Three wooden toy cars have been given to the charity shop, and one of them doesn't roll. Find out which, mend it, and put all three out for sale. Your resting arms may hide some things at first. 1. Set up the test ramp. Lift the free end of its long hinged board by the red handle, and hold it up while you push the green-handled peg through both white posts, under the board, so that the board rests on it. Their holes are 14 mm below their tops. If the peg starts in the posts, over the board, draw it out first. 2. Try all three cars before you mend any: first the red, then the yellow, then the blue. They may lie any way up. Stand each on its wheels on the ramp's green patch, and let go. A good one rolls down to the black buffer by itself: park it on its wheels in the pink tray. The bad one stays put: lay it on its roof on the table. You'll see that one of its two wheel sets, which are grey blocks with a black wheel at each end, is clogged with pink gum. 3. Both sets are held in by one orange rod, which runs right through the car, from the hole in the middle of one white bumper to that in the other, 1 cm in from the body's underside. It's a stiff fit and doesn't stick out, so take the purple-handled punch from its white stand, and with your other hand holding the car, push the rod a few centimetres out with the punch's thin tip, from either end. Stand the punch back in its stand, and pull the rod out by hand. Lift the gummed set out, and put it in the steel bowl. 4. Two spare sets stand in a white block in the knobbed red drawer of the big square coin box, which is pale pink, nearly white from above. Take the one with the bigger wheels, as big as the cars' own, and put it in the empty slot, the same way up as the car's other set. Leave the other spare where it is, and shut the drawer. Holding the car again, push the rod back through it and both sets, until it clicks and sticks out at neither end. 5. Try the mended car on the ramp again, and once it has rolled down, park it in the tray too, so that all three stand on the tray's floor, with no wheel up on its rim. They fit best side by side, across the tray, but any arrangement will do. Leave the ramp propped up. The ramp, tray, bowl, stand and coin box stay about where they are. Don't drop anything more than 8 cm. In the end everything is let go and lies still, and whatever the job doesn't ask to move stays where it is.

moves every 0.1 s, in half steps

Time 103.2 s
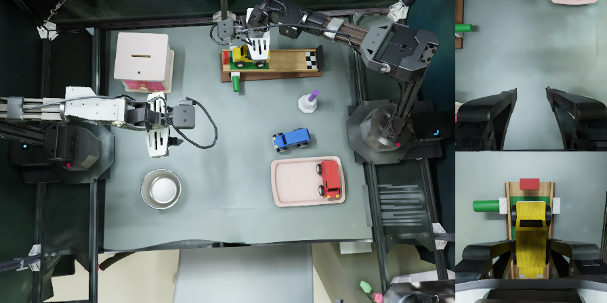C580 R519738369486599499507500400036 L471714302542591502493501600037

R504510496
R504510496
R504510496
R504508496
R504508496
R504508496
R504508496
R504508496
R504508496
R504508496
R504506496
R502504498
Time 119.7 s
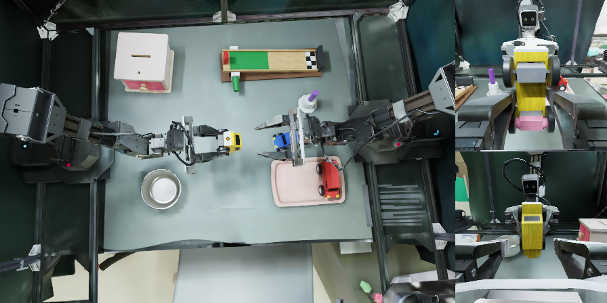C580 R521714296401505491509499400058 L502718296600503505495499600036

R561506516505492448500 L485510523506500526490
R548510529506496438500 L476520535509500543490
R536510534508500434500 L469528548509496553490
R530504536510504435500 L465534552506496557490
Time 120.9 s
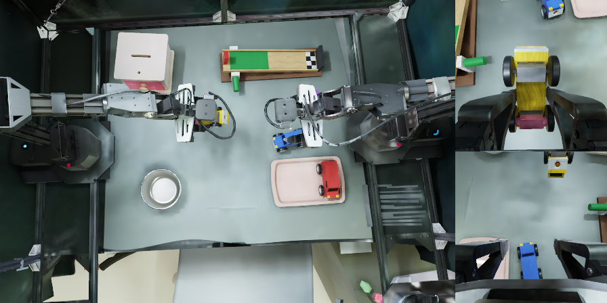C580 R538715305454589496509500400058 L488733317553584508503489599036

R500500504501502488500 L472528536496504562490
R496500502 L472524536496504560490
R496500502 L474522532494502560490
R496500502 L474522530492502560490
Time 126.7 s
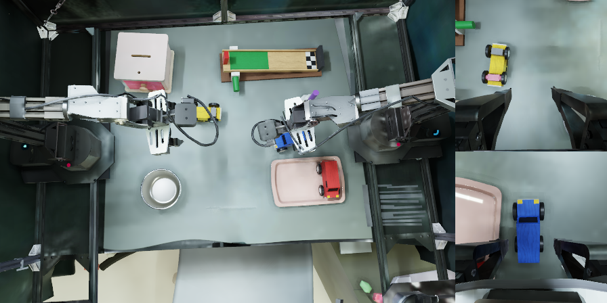C580 R549740306499600499524500403058 L470715303541591503493500600051

R508504497 L501494490
R508504497 L502498494
R508504497 L502498494
R508504497 L504498494
R508504497 L504498494
R508504497 L504498494
R506502496 L504498494
R506502496 L504498494
R506502498 L502500494
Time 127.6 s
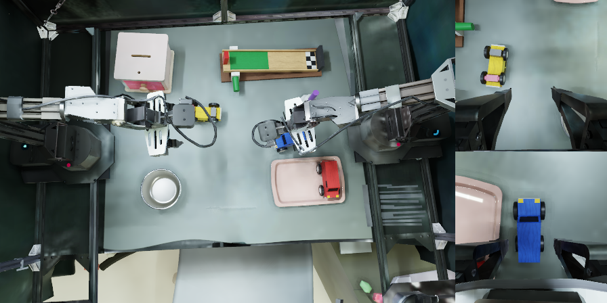C580 R550740306500600499524500403058 L470715302542591502493501600051

R506502498 L502500496
R506502498
R506502498
R506502498
R504500498
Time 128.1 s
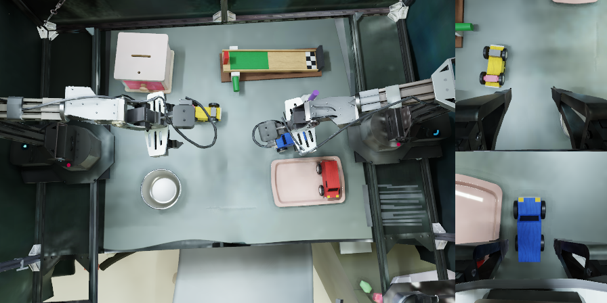C580 R550740306500600499525499403058 L470715302542591502493501600051

hold
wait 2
R500510498
R500522498
R502542500
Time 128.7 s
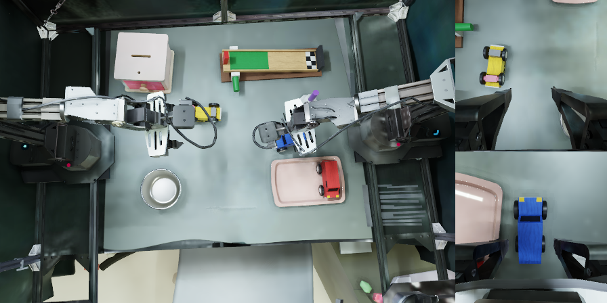C580 R550743306500600499525499403058 L470715302542591502493501600051

R502552500
R500546500
R500534500
R500518500
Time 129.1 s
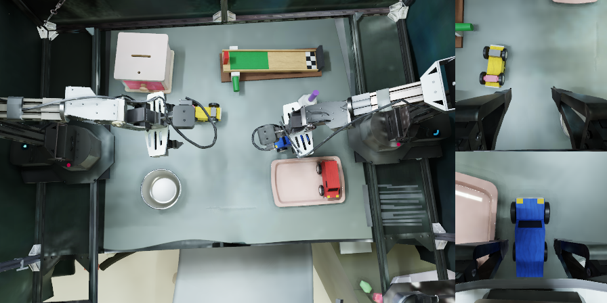C580 R551749306500600499525499403058 L470715302542591502493501600051

R500510500
R502504500
hold
hold
hold
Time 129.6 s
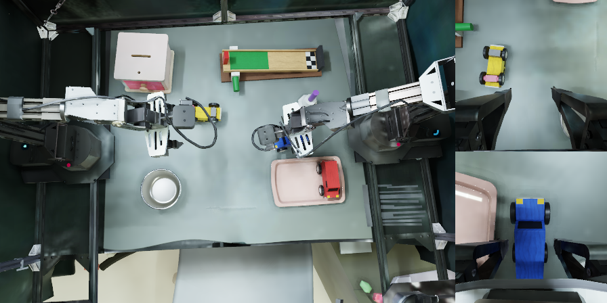C580 R551750306500600499525499403058 L470715302542591502493501600051

R502502500500500500460
R502502500500500500460
R498500500500500502460
R500500500500500500466
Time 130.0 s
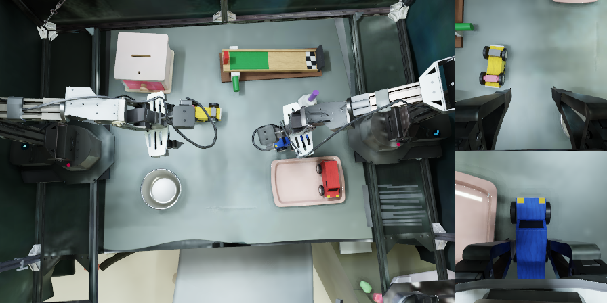C580 R551750306500600499525499403036 L470715302542591502493501600051

R500500500500500500465
R500500500500500500465
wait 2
R500484500
R500468500
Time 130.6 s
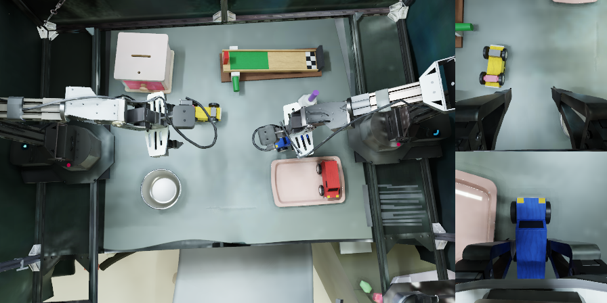C580 R552749306502600500525499403036 L470715302542591502493501600051

R492432507
R481404515498504506490
R460416556496512506490
R446438593496522506490
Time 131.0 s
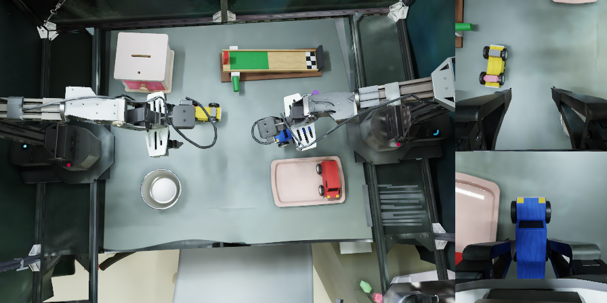C580 R549738310502600498524498403036 L470715302542591502493501600051

R436458622496526506490
R432468630498524506490
R430470632498520508490
R432470632497516510490
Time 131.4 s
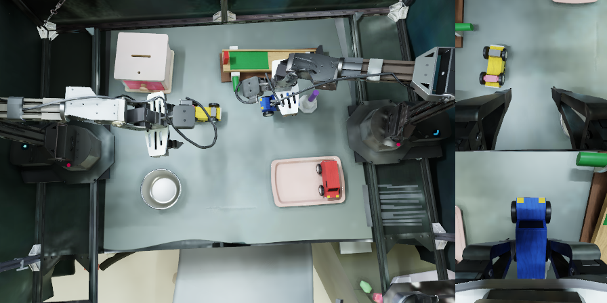C580 R538733332499600496512496401036 L470715302542591502493501600051

R432470632499512512490
R431470634501510512490
R431468634503506514490
R433468634503504516490
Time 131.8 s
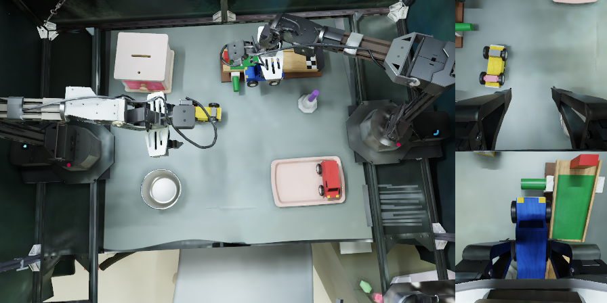C580 R527730354494600496510497401036 L470715302542591502493501600051

R445480615503504514490
R456494595505504512490
R474506557503504508490
R484510529504504506490
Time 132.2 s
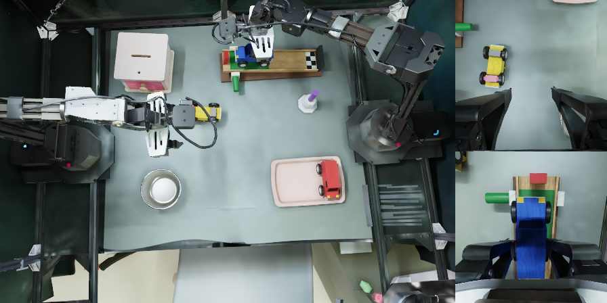C580 R521732367490599497508498400036 L470715302542591502493501600051

R491502513504502506490
R493492510504502506490
R498490508
R500488506
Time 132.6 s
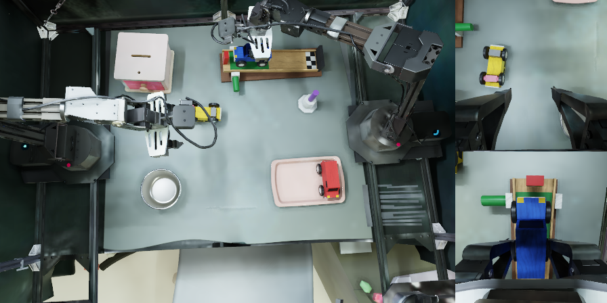C580 R521733368489599498508499400036 L470715302542591502493501600051

R500486506
R500486506
R498486506
R500486506
R500486506
R500486506
R498484506
R498484508
R500488506
R500486506
R500488506
R500488506
R500488506
R500488506
R500488504
R500488504
R498488502
R498488502
R498488502
R498490502
R498490502
R498490502
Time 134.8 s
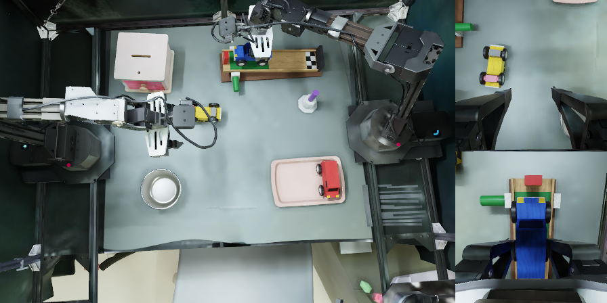C580 R521733369488599499508500400036 L470715302542591502493501600051

R498492502
R498494502
R498496502
R498496502
R498496502
R498496502
R498506502
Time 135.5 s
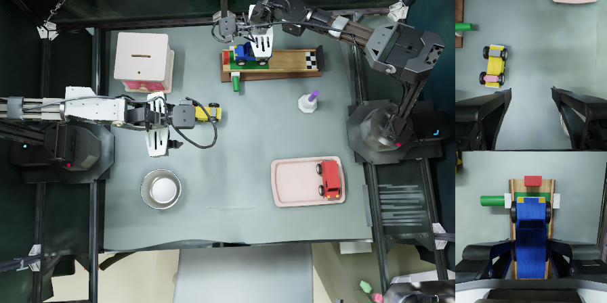C580 R521732369488599499508500400036 L470715302542591502493501600051

R500516502
R502526500
R504532500496500498490
R504532498
